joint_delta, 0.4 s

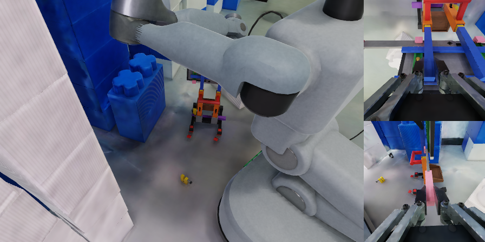R joints 37 -43 -120 120 35 14 -29, 227 -272 316, 66 57 -49, 64 -77 -4, 14. L joints -33 -74 82 -114 48 -22 50, 373 -134 368, 30 -36 -88, 76 65 0, 16. Camera -143 566 1000, 50 -44 -75, -66 -75 0

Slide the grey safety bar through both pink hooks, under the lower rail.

R515510489508500485513486 L500500500500500500500484
